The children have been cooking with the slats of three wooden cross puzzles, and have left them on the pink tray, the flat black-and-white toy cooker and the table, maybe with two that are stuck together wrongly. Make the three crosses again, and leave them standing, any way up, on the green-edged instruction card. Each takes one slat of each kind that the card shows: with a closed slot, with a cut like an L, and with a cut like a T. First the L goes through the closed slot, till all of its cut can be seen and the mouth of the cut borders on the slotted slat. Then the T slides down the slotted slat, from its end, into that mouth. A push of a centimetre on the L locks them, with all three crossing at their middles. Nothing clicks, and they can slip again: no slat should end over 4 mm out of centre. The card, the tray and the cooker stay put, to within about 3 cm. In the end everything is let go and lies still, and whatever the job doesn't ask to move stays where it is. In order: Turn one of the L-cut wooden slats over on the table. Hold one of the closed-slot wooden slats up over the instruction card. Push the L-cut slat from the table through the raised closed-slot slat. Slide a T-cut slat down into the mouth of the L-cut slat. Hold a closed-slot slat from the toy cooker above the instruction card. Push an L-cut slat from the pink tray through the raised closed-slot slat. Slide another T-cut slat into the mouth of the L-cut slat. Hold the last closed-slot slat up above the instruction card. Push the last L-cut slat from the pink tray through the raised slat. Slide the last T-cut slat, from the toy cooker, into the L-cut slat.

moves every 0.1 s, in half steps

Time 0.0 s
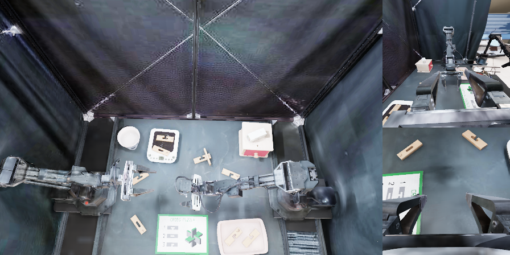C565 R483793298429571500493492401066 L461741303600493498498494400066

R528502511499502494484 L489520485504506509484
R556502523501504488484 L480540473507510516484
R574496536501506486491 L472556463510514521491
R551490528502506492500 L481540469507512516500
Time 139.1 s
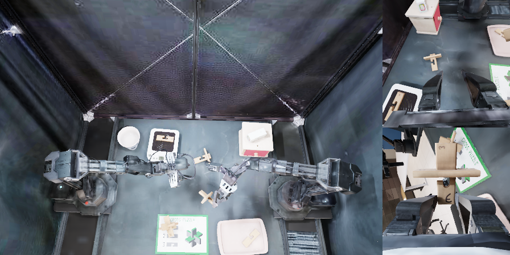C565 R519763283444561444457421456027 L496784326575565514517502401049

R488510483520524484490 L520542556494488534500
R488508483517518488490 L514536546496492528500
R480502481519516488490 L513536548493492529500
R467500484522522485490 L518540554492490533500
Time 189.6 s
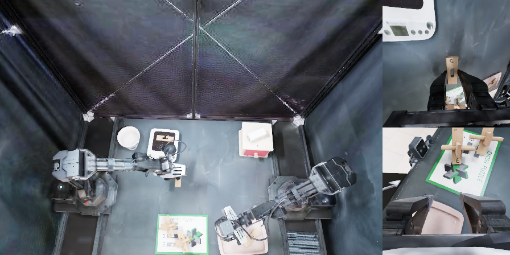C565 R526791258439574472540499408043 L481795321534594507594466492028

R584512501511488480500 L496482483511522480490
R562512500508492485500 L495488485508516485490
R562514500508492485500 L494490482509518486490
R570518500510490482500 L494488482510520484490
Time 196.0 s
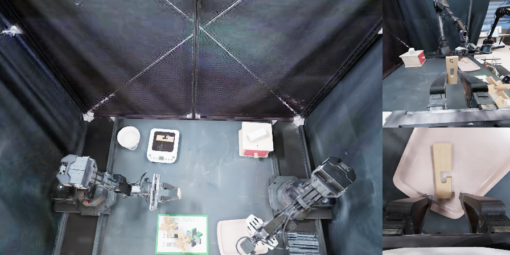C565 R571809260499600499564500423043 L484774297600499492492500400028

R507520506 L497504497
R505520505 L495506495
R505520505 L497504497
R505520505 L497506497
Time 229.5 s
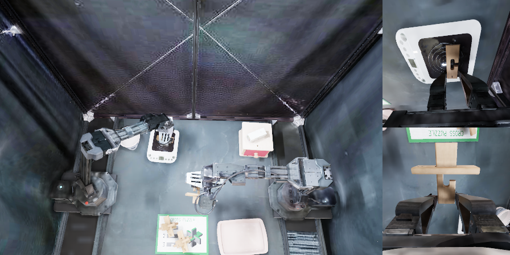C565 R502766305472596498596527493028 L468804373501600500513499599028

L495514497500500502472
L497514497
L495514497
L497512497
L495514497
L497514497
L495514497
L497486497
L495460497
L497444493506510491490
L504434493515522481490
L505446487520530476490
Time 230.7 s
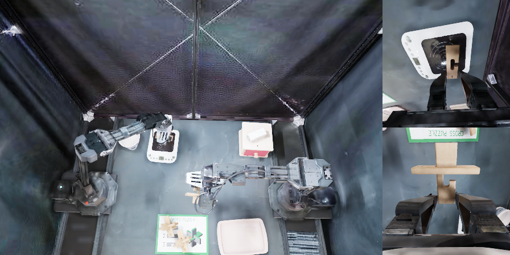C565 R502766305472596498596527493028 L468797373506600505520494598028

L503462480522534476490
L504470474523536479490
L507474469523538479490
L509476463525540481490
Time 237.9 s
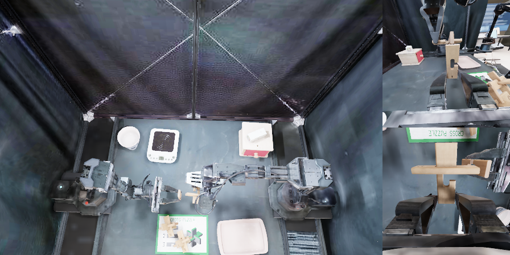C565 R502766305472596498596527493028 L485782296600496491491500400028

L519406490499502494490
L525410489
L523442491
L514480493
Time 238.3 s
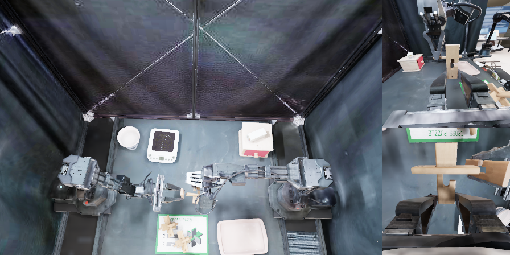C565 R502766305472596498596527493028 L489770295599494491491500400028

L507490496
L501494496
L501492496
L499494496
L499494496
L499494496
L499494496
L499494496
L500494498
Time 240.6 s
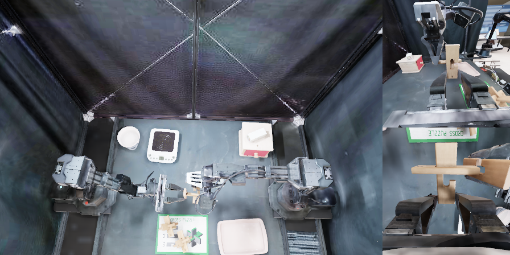C565 R502766305472596498596528493028 L491767295599496491491500400028

R500500500499500498490 L506480501
R500500500499500496490 L508474502
R498496500500500484490 L506476501
R498494501498500473490 L506478499
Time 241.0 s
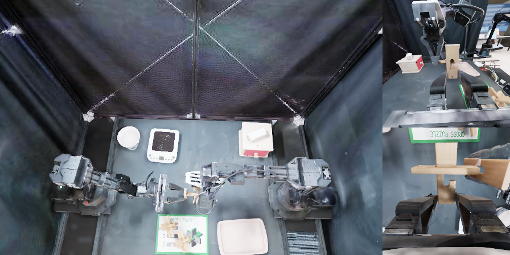C565 R502765305475597498597525493028 L491766295600497491491500400028

R498494500499500469490 L506482499499498494490
R498494501499500469490 L508484502499498494490
R496496501499500471490 L508490500
R496496499500500473490 L510494500
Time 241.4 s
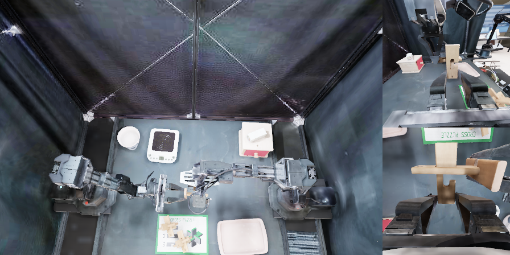C565 R502762305494600496600505494028 L492766294600496491491499400028

R496498499499502477490 L514500501
R496498499501502480490 L516502500
R496500499500500484490 L514504501
R496500499500500490490 L514502501
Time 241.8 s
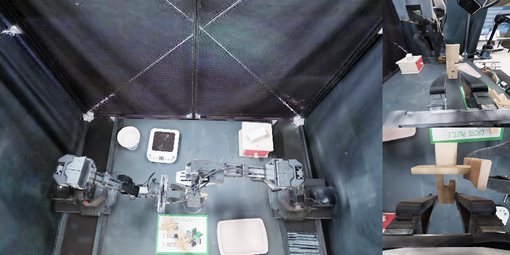C565 R502762305506600496600494493028 L494767294599495491491499400028

L518500504499500498490
L519502506
L521502509
L521500509
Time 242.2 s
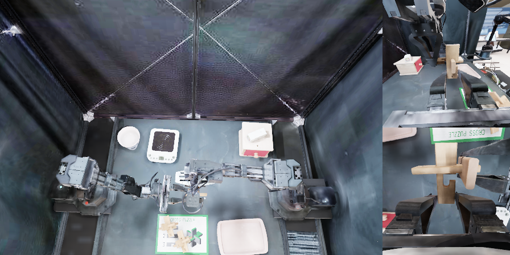C565 R501762305507600496599493493028 L496767294599494490490499400028

L521500509
L521500507
L517500508
L512498509
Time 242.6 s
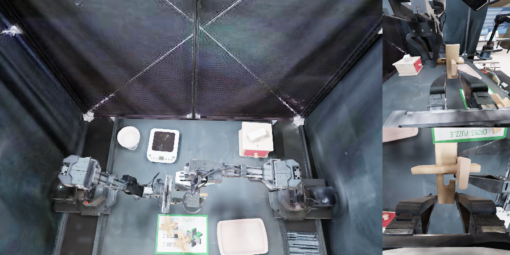C565 R502762305508600496599491493028 L498767294599494490490499400028

R494502499 L508500508
R494498499 L508498508
R494500501 L508498508
R494500499 L508498510
R494502499 L508500510
R494500501 L508500508
R494498499 L508500508
R494502499 L508500508
R493502484 L507498524
R492502473 L506498536
R492498465 L504498544
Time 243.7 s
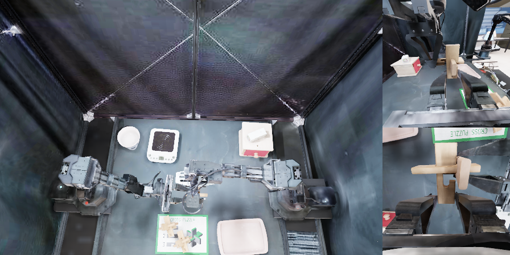C565 R502762305509600497599491491028 L498767294599494487487499401028

R491500467 L504498544498492500490
R491500469499496504490 L507498543498490500490
R491500469497494503490 L507498543496488499490
R492500473497494503490 L506498536498490500490
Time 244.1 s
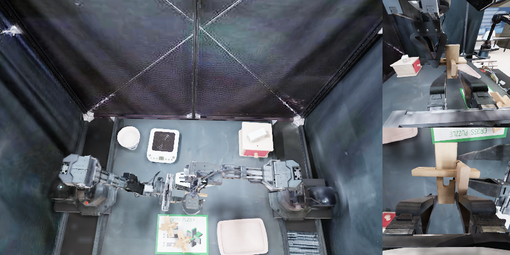C565 R502762304509600498599491491028 L498767294599495487487499401028

R492500473497494503490 L504498536498490500490
R492500480497494503490 L506496528499490498490
R493500486497494503490 L509498523498490500490
R494500490497494503490 L510498519496490499490
R495500497497496503490 L511496515499490498490
R494500501 L514496511499492498490
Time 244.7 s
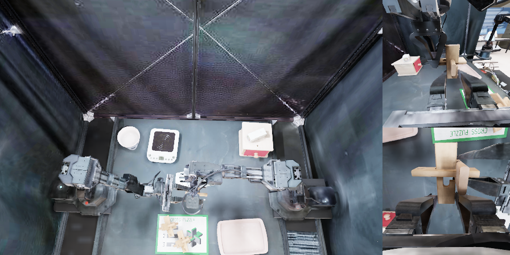C565 R502762305509600498599491492028 L498767294599495489489498401028

R494498507 L515496508500494498490
R495500505 L512498509
R493500503 L512498509
R494500501 L510496509
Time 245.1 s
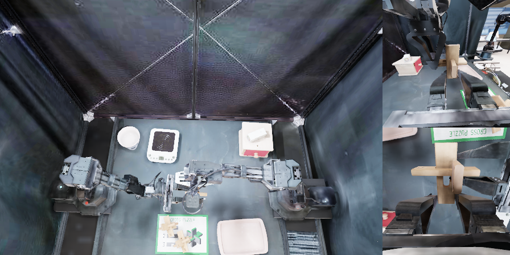C565 R502762305508600497599492493028 L499767294599494491491498400028

L506498508
L504498507
L504498507
L504498507
L504496507
L504498507
L504498507
L504498507
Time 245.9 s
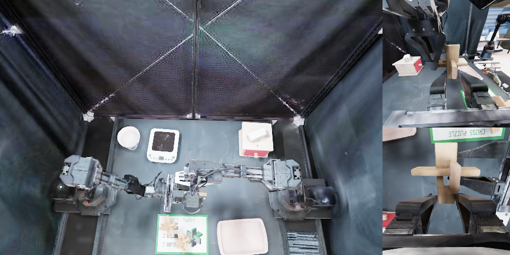C565 R501762305507600497599493493028 L500767295599494491491498400028

L503500507
L503500507
L503498507
L503498507
L501498506
L501498506
L501500506
L501500506
L501500506
L501500506
L501500506
L501498504
L501498506
L501498504
L501500504
L505498503497498503490
L510496500497498505490
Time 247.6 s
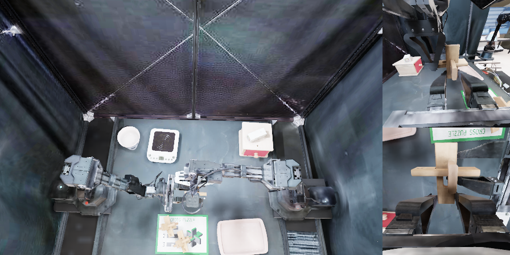C565 R501762306507600497599493493028 L501767295600495491491498400028

L514496501
L513496499
L507494504
L504494507500498500490
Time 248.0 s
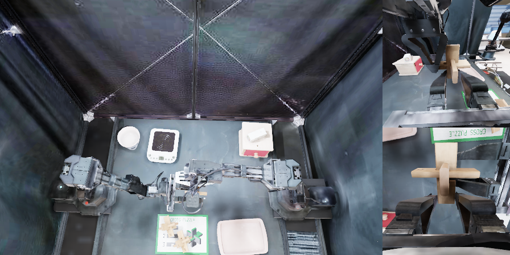C565 R502762305508600496599492493028 L502767295600496492492498400028

R499500496 L502496517
R497498493 L501496521498496500490
R496498491 L500496525498494500490
R497498487 L499496522498494500490
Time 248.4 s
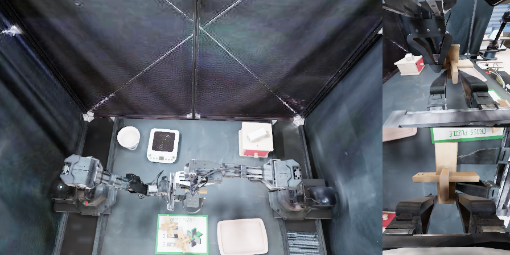C565 R502762305508600497599492492028 L503767297600496494494498400028

R497498487 L499496520
R496500489 L499496520
R496500489 L498496518
R496500489 L498496518
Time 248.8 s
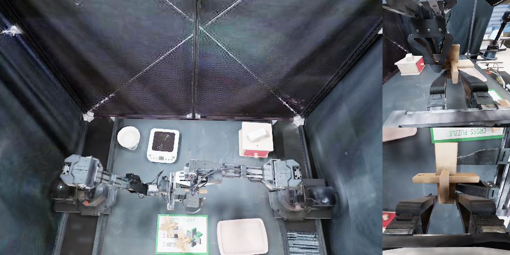C565 R502762306508600497599492492028 L503767297600496494494498400028

R497500493 L497496512
R498498500 L499496506498498500490
L497496503
L497496503
L497496503
L497496505
L497496505
L497496505
L497496505
L497496505
L497498505
L497496505
L497498505
L498496501498498500514
L498498500498498500511
L496502499498500500512
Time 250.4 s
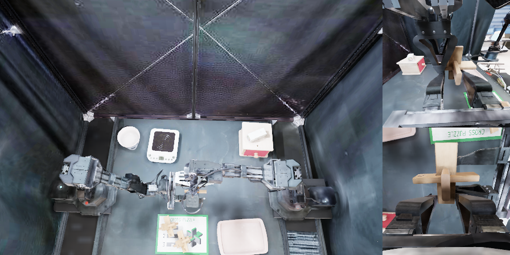C565 R501762305507600496599493492028 L503766298600495495495497400039

L493510494
L464514496
L435520497
L433520497
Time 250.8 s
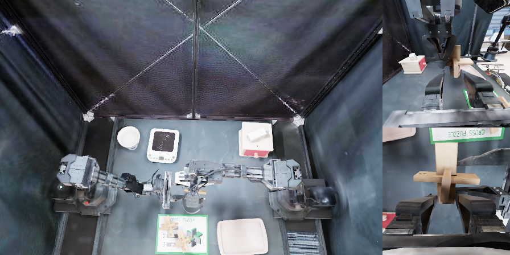C565 R501762305507600496599493493028 L496766299600494496496496400041

L431506496
R501500506 L424496491503504507500
R501500506 L416488491502504509500
R501500506 L439498490502504509500
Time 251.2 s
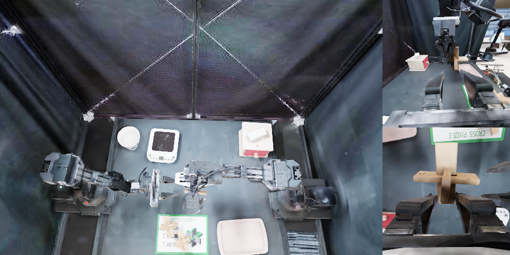C565 R501762304507600496600493493028 L484762301600494497497496400041

R503508497502512500490 L439500488503506507500
R507516487501522502490 L431500486503506505500
R511522480503528503490 L421494488503506505500
R508514483503520503490 L439504488503506505500
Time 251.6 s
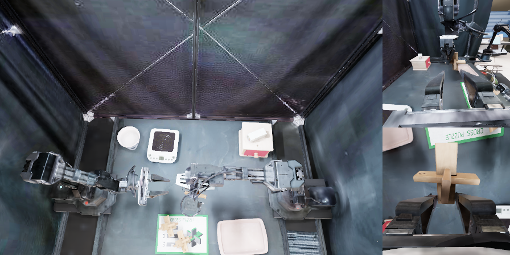C565 R502765302506600497598493482028 L473757302600492497497495400041

R512522476503526505490 L468516486503506507500
R515530471502538509490 L490524483504506509500
R515536460501544513490 L495526485504506509500
R516538457501544515490 L498524483504506509500
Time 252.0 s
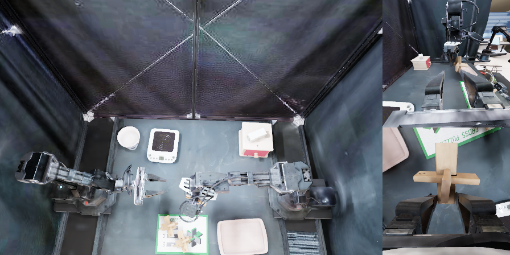C565 R505770296501600497592498460028 L470757302600492497497495400041

R517540455498542516490 L498526483504506509500
R516542457498542518490 L500524484504506507500
R516544459495542519490 L498524483504506507500
R514544458495542521490 L500524484504506509500
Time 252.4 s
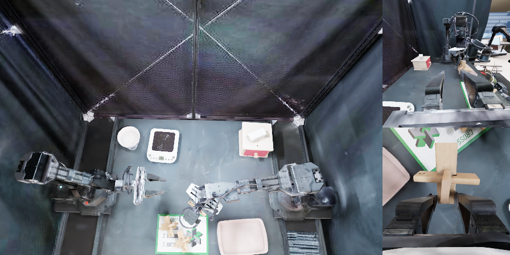C565 R508778287490599497577506437028 L470757302600492498497495400041

R511544460493540523490 L500526484504506509500
R511546460488538524490 L500526484502506509500
R509548461485536527490 L500524484503506507500
R509546463483534529490 L500524484504506507500
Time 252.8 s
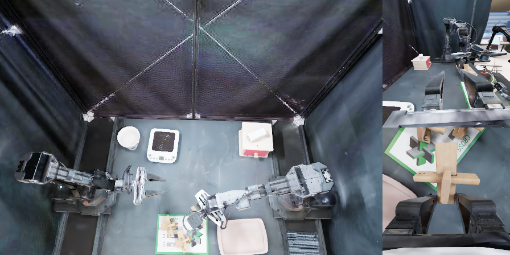C565 R510785279474596494559511420028 L470757302600492498497495400041

R506546464481530530490 L500526484504506509500
R506544464481528530490 L500526484504506509500
R503544470478526532490 L500526484504506509500
R501542469476524533490 L500524484503506507500
